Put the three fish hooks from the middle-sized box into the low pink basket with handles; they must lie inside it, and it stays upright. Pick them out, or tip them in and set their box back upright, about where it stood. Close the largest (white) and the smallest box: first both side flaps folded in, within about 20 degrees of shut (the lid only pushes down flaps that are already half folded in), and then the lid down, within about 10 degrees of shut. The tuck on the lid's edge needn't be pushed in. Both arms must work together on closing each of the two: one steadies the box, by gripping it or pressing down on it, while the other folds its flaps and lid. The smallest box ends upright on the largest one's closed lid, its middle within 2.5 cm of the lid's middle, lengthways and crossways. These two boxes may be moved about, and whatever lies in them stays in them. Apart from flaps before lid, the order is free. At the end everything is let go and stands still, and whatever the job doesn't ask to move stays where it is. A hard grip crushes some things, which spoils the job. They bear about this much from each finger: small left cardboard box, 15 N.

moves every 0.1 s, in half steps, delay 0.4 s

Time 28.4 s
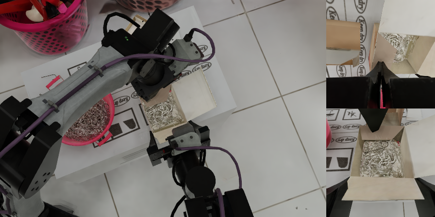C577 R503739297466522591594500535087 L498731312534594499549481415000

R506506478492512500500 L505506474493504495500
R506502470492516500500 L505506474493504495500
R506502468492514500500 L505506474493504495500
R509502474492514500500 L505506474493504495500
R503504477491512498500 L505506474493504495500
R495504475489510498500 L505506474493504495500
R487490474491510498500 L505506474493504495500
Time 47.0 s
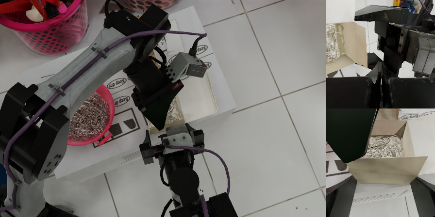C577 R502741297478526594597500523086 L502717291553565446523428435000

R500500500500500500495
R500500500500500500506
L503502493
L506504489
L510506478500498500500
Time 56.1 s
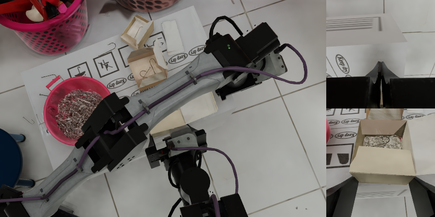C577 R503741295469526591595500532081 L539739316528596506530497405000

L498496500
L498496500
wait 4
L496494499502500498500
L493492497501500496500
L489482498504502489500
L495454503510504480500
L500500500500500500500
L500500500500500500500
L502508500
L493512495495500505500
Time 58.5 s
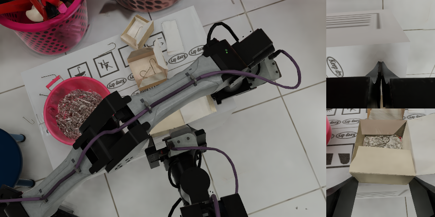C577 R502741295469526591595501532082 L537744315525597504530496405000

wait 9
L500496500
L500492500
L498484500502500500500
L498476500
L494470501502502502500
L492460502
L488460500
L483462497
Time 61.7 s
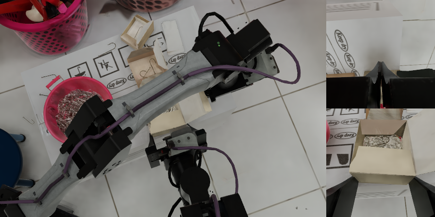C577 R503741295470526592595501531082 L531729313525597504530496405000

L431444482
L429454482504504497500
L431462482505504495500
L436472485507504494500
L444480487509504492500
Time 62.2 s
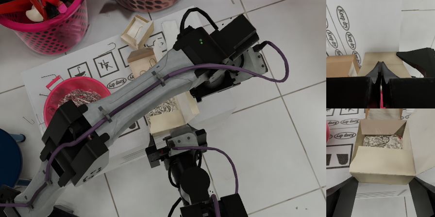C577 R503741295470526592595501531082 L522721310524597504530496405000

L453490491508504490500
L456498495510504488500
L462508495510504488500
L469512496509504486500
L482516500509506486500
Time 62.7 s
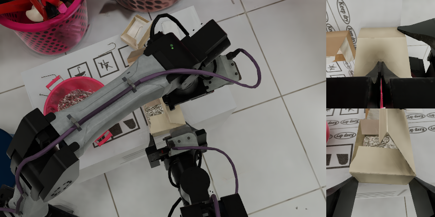C577 R503741295470526592595501531082 L508719305519598501531495405000

L491514504509506486500
L499504506511506485500
L503500505511504485500
L505496505509504486500
L503494505509504486500
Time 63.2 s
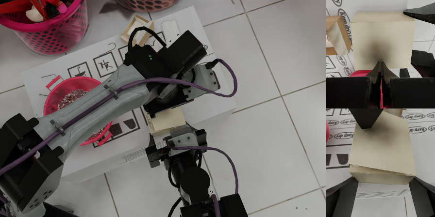C577 R503741295470526592595501531082 L499726303518598501531495405000

L503496505507504486500
L503498504508504488500
L502498502508504488500
L502502502506504491500
L502504502506504491500
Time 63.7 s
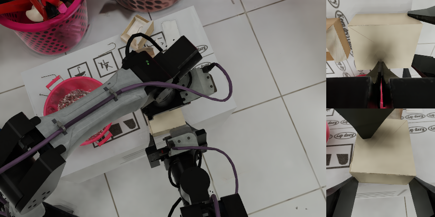C577 R503741295470526592595500531082 L498730303520598502530496405000

L502504502504504491500
L502504502504504491500
L502504502504504491500
L502504502504504491500
L502504502504504491500
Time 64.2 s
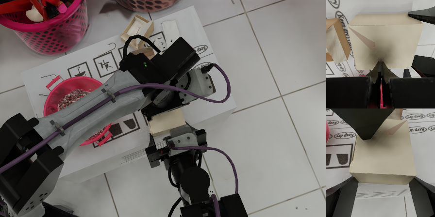C577 R503741295470526592595500531082 L498731303521598503530497405000

L502504502505504493500
L502504502505504493500
L503504504505504493500
L502504502505504493500
L502504502505504493500
R500498500502500500514 L501496504505504493500
R500498500502500500506 L501488504505504493500
R500494498502500500505 L495464507505504493500
R500488498 L492440512505504493500
R501476494500500500500 L481414518504504491500
R502462489 L470396521504504491500
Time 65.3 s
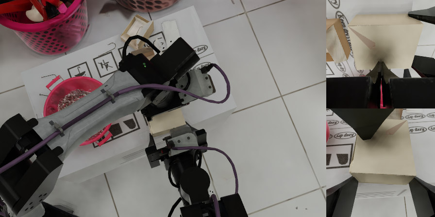C577 R503741295470527592595500531084 L498731303521598504530497405000

R502458489 L465404509503504493500
R504454481491498498500 L446392507501506496500
R507458472480498494500 L433380510501506496500
R508444468467500490500 L415366515501506496500
R508444468456500486500 L405360515501504494500
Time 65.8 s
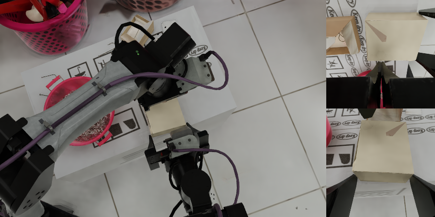C577 R503737294470525592595500531087 L496723308523597506531498405000

R507460476445500483500 L405368503502498491500
R505476476439498480500 L411382492504494489500
R501514485441498480500 L416398480507484484500
R497532496447498482500 L426404478512478479500
R497534496462498485500 L449424478512482481500
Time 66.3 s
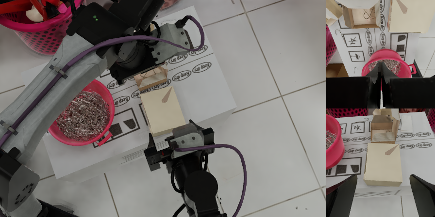C577 R504716293470529591595501531087 L483700318525596509535500406000

R493534524467498486500 L456424483514478479500
R485522548473496487500 L456426486516474476500
R483506555482496490500 L465434489514476477500
R480504559484496491500 L457426490518472476500
R478506562482496491500 L457418490519470474500
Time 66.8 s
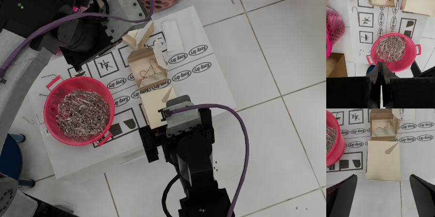C577 R503717295472551581595502531087 L469687319530594518547502412000

R479506557484496491500 L465426491518474476500
R478516553484494491500 L460420492519472476500
R480522543484494491500 L461420490519472474500
R479520537486494493500 L467430488518476476500
R481524526491494494500 L469432488518476478500
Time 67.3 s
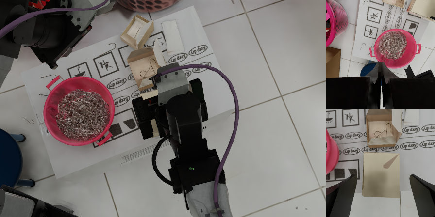C577 R500720307474561575595502532087 L459678320534590529562502422000

R483526516493496493500 L479436486518480480500
R483524518495496495500 L481438488518482480500
R482518520497496496500 L481440488517484482500
R486506519 L491448487516490487500
R484500522 L497454486516492487500
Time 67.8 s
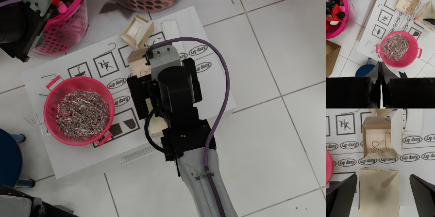C577 R498724316475567570595502532087 L450669322536584541576500435000

R483498526504496497500 L499462484514494489500
R483500528505496497500 L497460484514494489500
R481502528506496499500 L497460486514494489500
R483500526506496499500 L498460488514494489500
R483500526506496499500 L502462487514496491500
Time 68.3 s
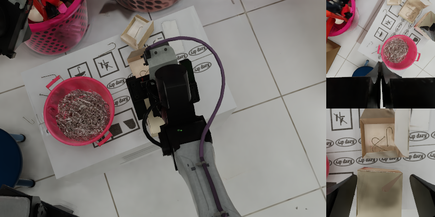C577 R498730316475570567595502533087 L446664322536580548581498442000

R485504526505498497500 L503464487513498493500
R486504521 L507466486513500493500
R490502518 L507468486513500493500
R489496517 L507470486513500493500
R489496515 L505472487511500494500
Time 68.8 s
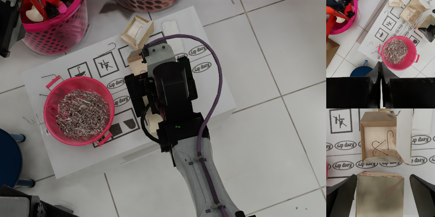C577 R497731318475569568594502533087 L444663323536579550584497445000

R489496515 L506474489511502496500
R491496514 L503484495507502496500
R493498514 L500494502
R496498509 L499500506
R499492506 L500502508
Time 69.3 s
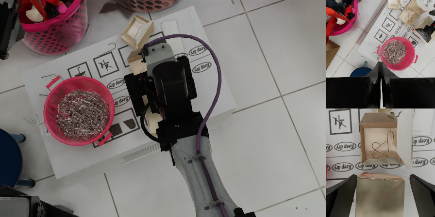C577 R496732319475569568594502533087 L444660321537577552584497445000

R501490506 L500502508
R499492504 L500502508
R498494502 L499502506
R500496500 L499502506
L499502506
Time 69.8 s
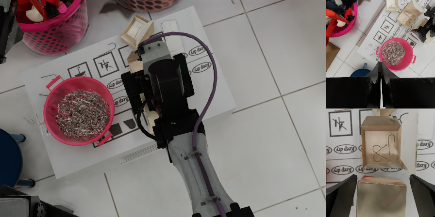C577 R495733320475569568594500534087 L445659320538575554583497445000

L499504506
L501504504
L501504504
L500504502
L500504502
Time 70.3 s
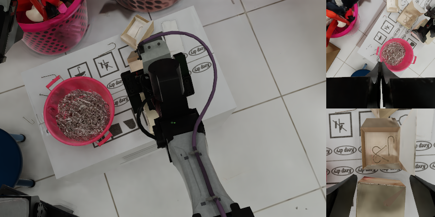C577 R495732321476569569594500534087 L445658320538575554583497445000

L500504502
hold
hold
hold
hold
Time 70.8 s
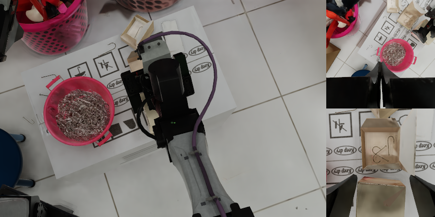C577 R495732321476569569594500534087 L445659321538575554583497445000

R496500503
R495502507
R491512516500498502500
R487520525
R484530534
R483538534
R485534526
R486530521
R486524521
R488524521
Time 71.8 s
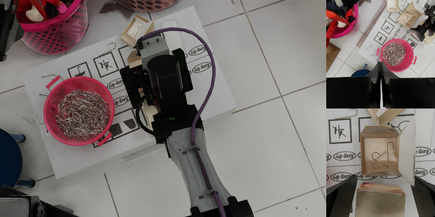C577 R494733324475567570594499534087 L445659321538575554583497445000

R488526519
R489526515
R489526515
R489526515
R491526514
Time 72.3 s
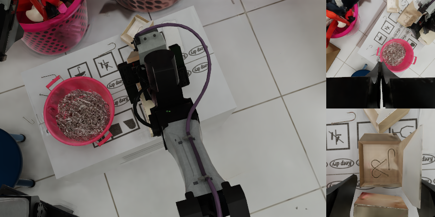C577 R493736328475567570594499534087 L445659321538575554583497445000

R492524510
R493520507
R495518505
R495518505
R495518503
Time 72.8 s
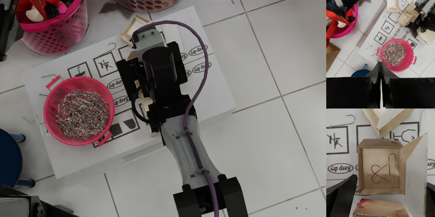C577 R492738330475567570594499535087 L445659321538575554583497445000

R495518503
R496516503
R496510501
R496504501
hold
hold
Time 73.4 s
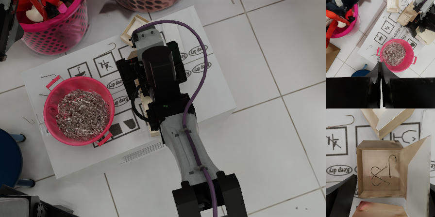C577 R492740330475568569594499535087 L445659321538575554583497445000

hold
hold
hold
R502502498498500500495
R502502498498500500495
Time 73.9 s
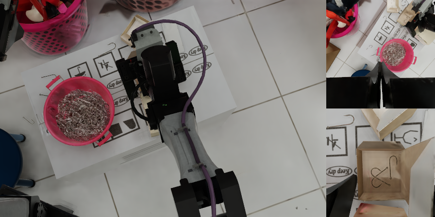C577 R491741331475568569594500535087 L445659321538575554583497445000

R502500498498500500494
R502502498498500500494
R502502498498500500494
R502502498498500500494
R502502498498500500494
R502502498498500500494
R502502498498500498494
